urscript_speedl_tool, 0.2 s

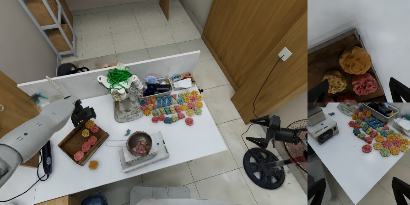R 445 661 235, -73 56 39, 47 -1 88, 89. L -398 857 360, 1 100 0, 86 -1 51, 82. Base. Head 0 60. Camera 956, 0 87 50, 100 0 0

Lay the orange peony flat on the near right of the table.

speedl(in_tool([0.000, 0.000, 0.000, 0.00, 0.00, 0.00]), a=5) # right
rq_move(3) # right
speedl(in_tool([0.011, -0.054, 0.054, 0.07, 0.02, -0.12]), a=5) # left
rq_move(22) # left
set_base([0.000, 0.000, 0.00])
set_head([0.00, 0.00])
